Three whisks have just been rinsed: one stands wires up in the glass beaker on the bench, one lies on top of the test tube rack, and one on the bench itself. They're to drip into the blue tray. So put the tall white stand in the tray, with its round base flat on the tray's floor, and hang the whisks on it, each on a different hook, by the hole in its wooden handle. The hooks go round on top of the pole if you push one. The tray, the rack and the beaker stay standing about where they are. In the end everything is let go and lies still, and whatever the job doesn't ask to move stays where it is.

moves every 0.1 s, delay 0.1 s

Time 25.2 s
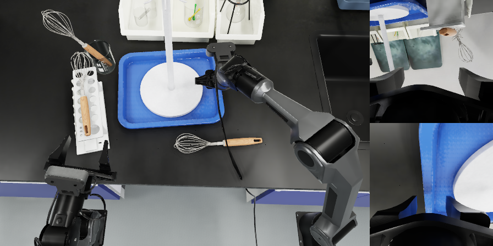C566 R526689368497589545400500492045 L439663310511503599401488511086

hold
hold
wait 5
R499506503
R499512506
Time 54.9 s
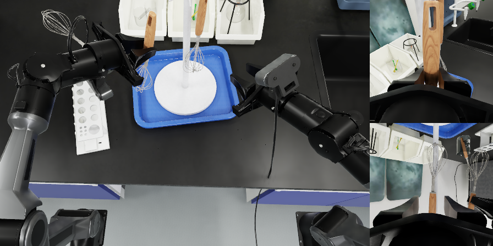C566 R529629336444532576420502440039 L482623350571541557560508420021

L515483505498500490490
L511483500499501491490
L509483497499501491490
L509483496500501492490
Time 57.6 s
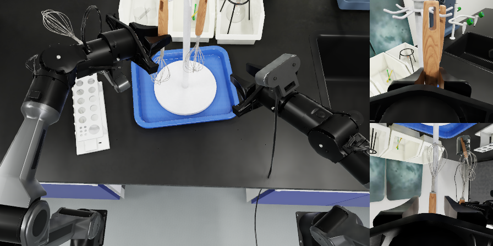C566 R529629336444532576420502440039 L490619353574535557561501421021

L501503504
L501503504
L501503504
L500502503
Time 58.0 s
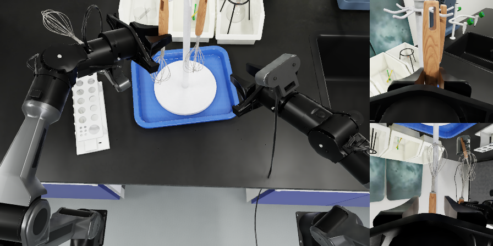C566 R529629336444532576420502440039 L490619354574535557561500421021

L500501502
hold
hold
hold
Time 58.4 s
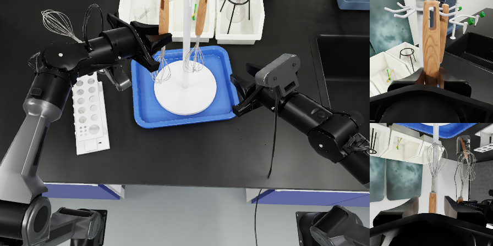C566 R529629336444532576420502440039 L490619354574535557561500421021

hold
L501501500
L503501501
L503501502
L503501503
L502501504
L502500504
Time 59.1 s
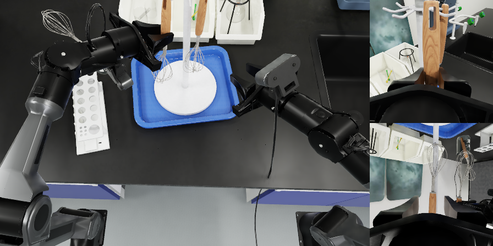C566 R529629336444532576420502440039 L491620355574535557561500421021

L503500504
L503500503
L503502504
L503503505
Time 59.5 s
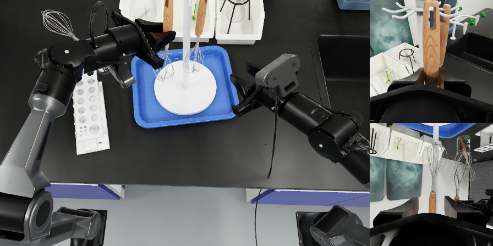C566 R529629336444532576420502440039 L492620356574535557561500421021

L504505507
L505506508
L505506507
L505505506
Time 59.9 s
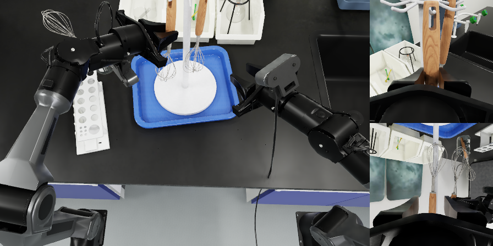C566 R529629336444532576420502440039 L494623359574537557561499421021

L503501502
hold
hold
hold
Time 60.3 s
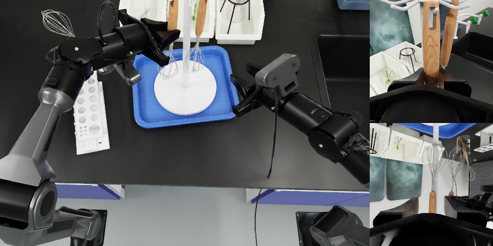C566 R529629336444532576420502440039 L494623360574536557562499421021

hold
hold
hold
R507500504500503500500 L500502499500501500520
R515500508500505500500 L500502499500501500520
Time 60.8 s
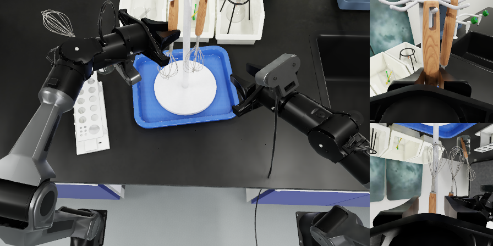C566 R529629336444532576420502440039 L495623360574535557561500421023

R535499520500512500500 L495500495500500500516
R553499529500517500500 L489498492
R564499533500520501500 L478493483
R567499532500521500500 L468486475
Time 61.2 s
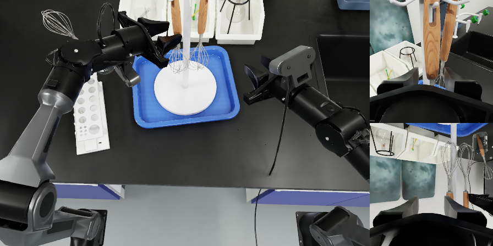C566 R540628344455531584412501452039 L493624359574536558562500421040

R552500523500516500500 L467490474505504508500
R537500515500511500500 L469497477509506516500
R520500508500506500500 L474509485514510526500
R510501504 L478516492518513533500
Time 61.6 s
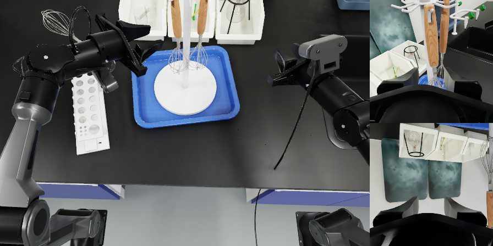C566 R557628351470531590405500468039 L483621352573538557558510419040

R504501502 L480519499521515537500
R502501501 L480522503522516538500
R502501501 L479526507521517539505
R502501501 L478528510520518539505
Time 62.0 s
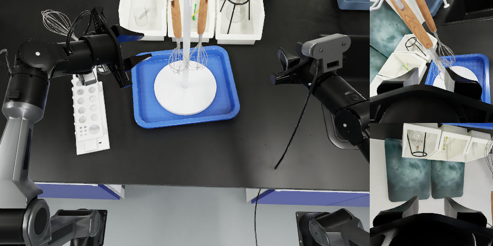C566 R558628351471531591405500469039 L477626350566551555532548418041

L477527512519519540500
L477526512519520540500
L477526512518521540500
L478525512518522540500
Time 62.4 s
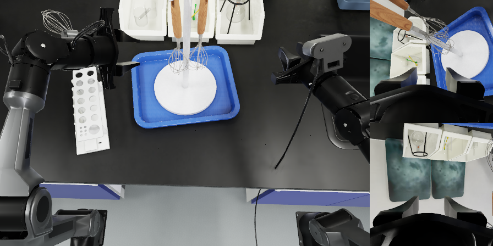C566 R558628352471531591405500470039 L471634353554564554489569429044

L478524513517523540500
L477522514516524541500
L476521514515525541500
L475520514514525541500
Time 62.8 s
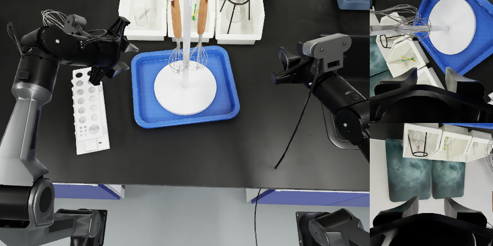C566 R558628352471531591405500470039 L466641355541574553444566450044

L474519515513526541500
L472517516512527542500
L471515517511527543500
L470513517510528543500
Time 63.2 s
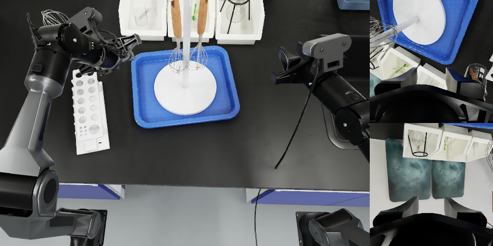C566 R558628352471531591405500470039 L461648358527582551411541480044

L470511518508528543500
L469509519507528543500
L469507519505528544500
L468505519504528544500
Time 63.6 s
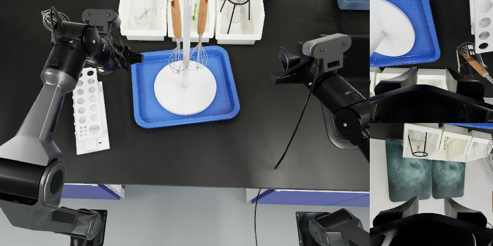C566 R558628352471531591405500470039 L455654361510586549401504514044

L467503520503529544500
L467501521502529545500
L467499522501528545500
L468497522500528545500
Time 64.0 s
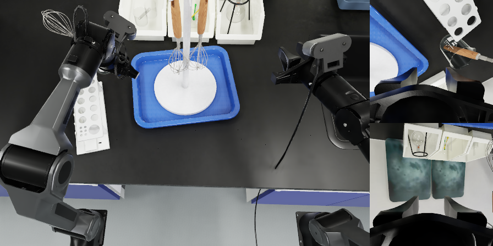C566 R558628352471531591405500470039 L449659365492588547417467546044

L467495523499528546500
L467493523498528546500
L467492523496528547500
L467491523495528547500
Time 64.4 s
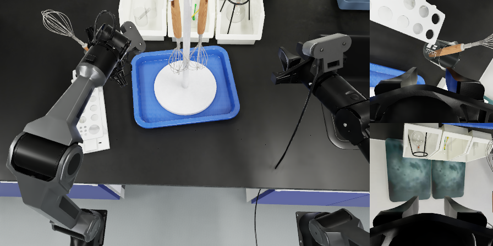C566 R558628352471531591405500470039 L443662369472584547454445570044

L467489524494528548500
L468487524494528548500
L469485525493528548500
L470484526492527548500
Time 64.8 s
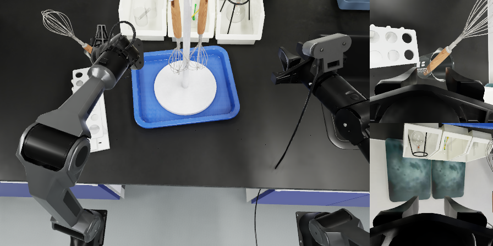C566 R558628352471531591405500470039 L435666374455574550501445583044

L470485528492525545500
L469486530492523542500
L471486527496517533500
L471485523499511525500
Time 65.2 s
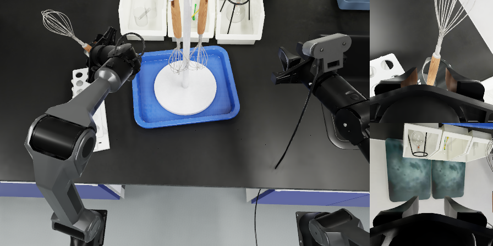C566 R558628352471531591405500470039 L430669382446563556541462583044

L478481516502506518500
L484477510503504514500
L487474507504503513500
L488472507504503512500
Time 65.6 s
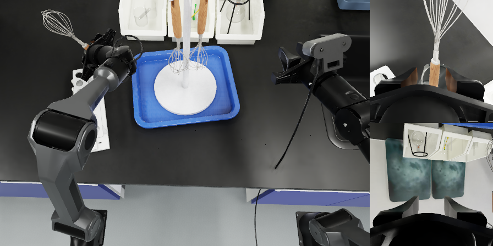C566 R558628352471531591405500470039 L427672385444561556548469582044

L488472507505503512500
L488472507505503512500
L489474506505502511500
L491477504504502510500
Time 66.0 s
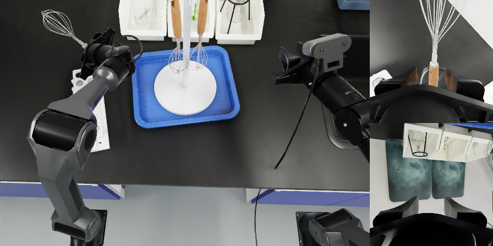C566 R558628352471531591405500470039 L426670386443558558550470581044

L493481503503501508500
L495486502502501505500
L497492501501500503500
L499496501
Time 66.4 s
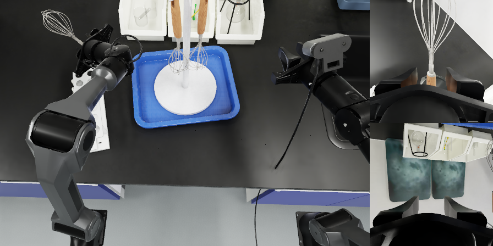C566 R558628352471531591405500470039 L424666387440553560553471579044

hold
hold
hold
hold
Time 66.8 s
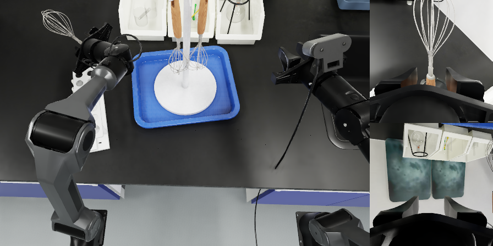C566 R558628352471531591405500470039 L424665387440552560553470579044

hold
L496504504
L491507508
L484512514
L480517519
L484516519
L490513515
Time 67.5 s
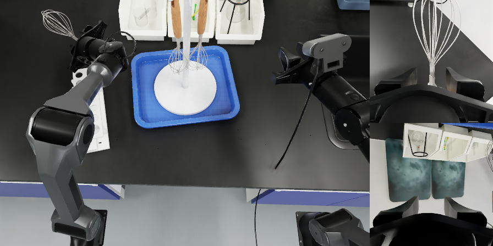C566 R558628352471531591405500470039 L418667391438552559552471580044

L496508510
L500505506
L502504504500502499460
L502503503500502499460
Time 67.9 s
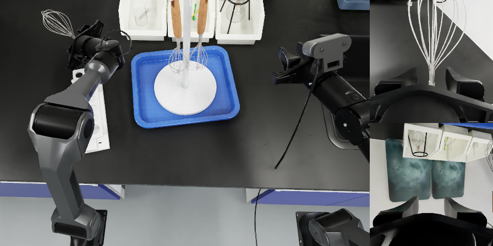C566 R558628352471531591405500470039 L416669393438552559553471580037

L502504502500502500471
L502504502500502499491
L501503501500501499491
L501503500500500499491
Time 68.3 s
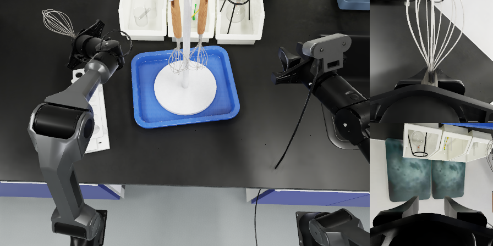C566 R558628352471531591405500470039 L416669394439552560554471579010

L500503499
L500503499
L500503499
L500502499
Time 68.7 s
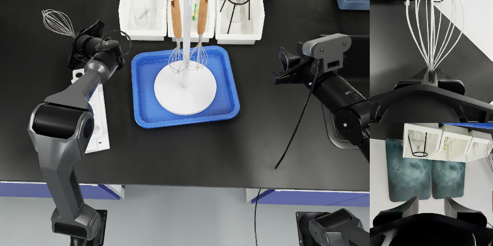C566 R558628352471531591405500470039 L416669394440552561554471579010

L500502500
L500502500
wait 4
L499493500
L497486499
L492468499
L488450498
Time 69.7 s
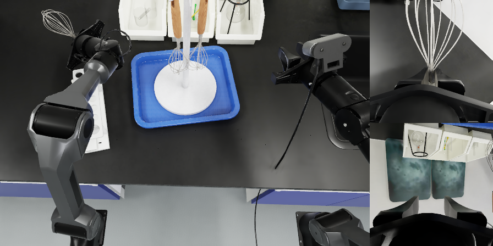C566 R558628352471531591405500470039 L416669394440553560554472579010

L485433498
L484424497504500501492
L489428492505500497492
L495434488507500492492
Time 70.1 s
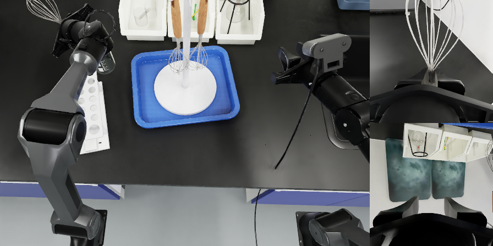C566 R558628352471531591405500470039 L411653394440553559554472579010

L512450481512500480492
L527463475517500471492
L540475471521500463492
L547484470523499458492
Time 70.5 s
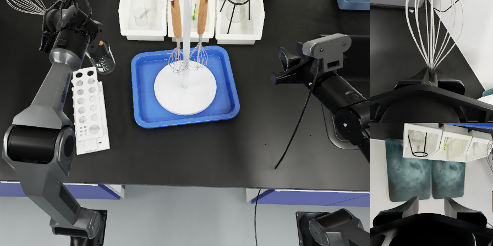C566 R558628352471531591405500470039 L413641386449560561541455579010

L555488471525500455492
L559489472526500454492
L560488473525500453492
L560487473525500452492
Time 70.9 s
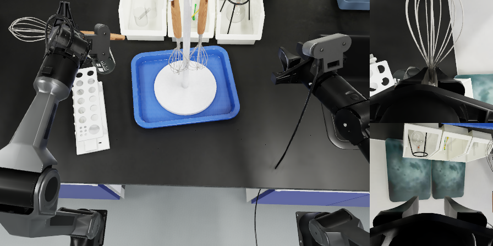C566 R558628352471531591405500470039 L425640371471564571508428569010

L561486473524501451492
L561486473523501450492
L563486474521502448492
L564485475520503447492
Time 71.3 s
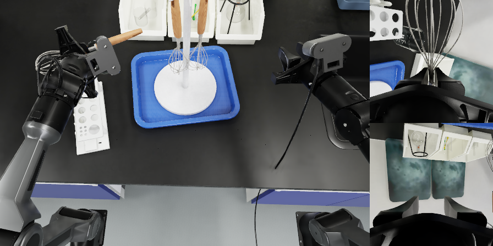C566 R558628352471531591405500470039 L440640358496557582468422553010

L568484477517506446492
L572483478515508445492
L580480479511512445492
L585478480508514444492
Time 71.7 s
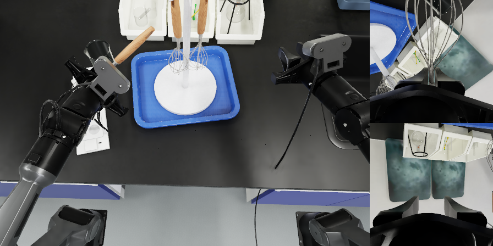C566 R558628352471531591405500470039 L457640346522543588432442545010

L590474482505517445492
L591471484503519445492
L589468489502521448492
L586468493500523449492
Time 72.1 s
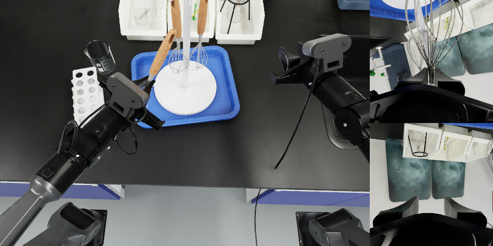C566 R558628352471531591405500470039 L483639338552524582420481557010

L571472502501521460492
L555474508501519469492
L533475513502512478491
L520473514504508483491
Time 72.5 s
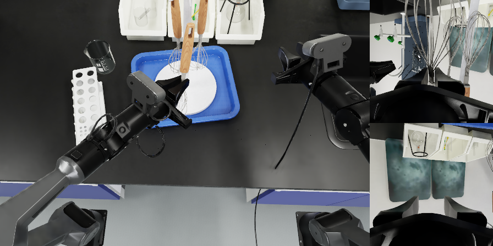C566 R558628352471531591405500470039 L501638338570509571428508569010

L512473510505505487491
L510473506505503488491
L510474503504503488491
L510475502504503488491
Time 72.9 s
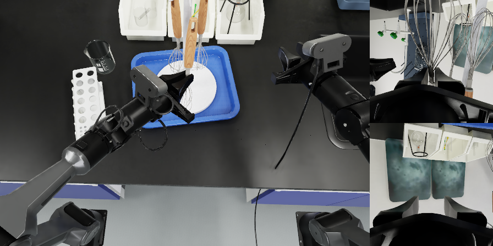C566 R558628352471531591405500470039 L503638341572507569431510571010

L509475503504503488491
L509475503504503488491
L508477501504503489492
L505482500503502491492
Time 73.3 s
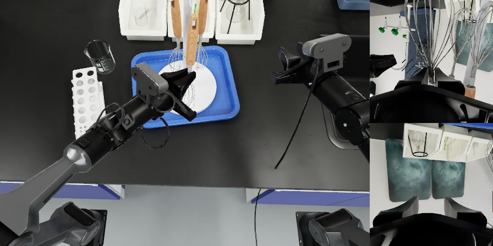C566 R558628352471531591405500470039 L505635341573503568432512572010

L503488499502501494491
L502493499501501497492
L501497499
hold
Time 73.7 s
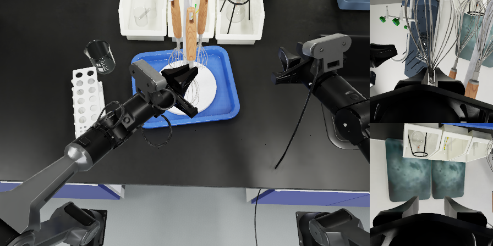C566 R558628352471531591405500470039 L506632342573497568433515573010

hold
hold
hold
L501500501
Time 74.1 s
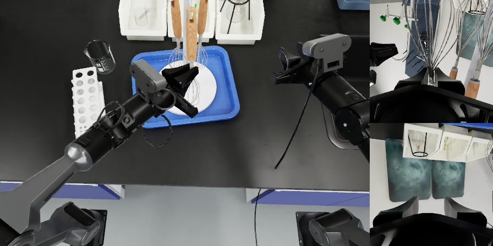C566 R558628352471531591405500470039 L506631342574497567434515573010

L501500502
L501500504
L501500504
L501500505
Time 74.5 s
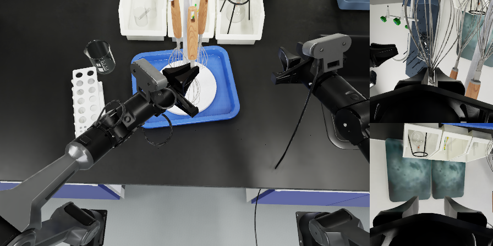C566 R558628352471531591405500470039 L506631342574497567434515573010

L500499506
L499499506
L499500505
L500500503
